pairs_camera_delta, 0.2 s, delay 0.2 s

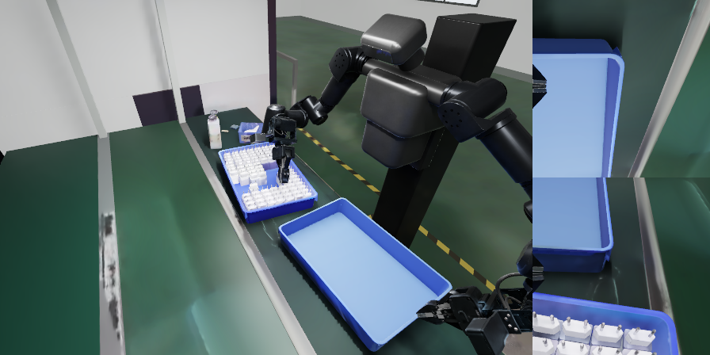R 66 7 1057, 2 100 -8, -44 8 89, 0. L 366 310 658, -56 39 73, -36 -91 20, 0. Camera 801, 0 -80 -60

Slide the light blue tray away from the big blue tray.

R: position x=+17 y=+15 z=-11 rotation rx=+0.5 ry=+2.1 rz=-2.8 grip=+1 | L: position x=+6 y=+7 z=-4 rotation rx=+2.5 ry=+0.4 rz=-1.8
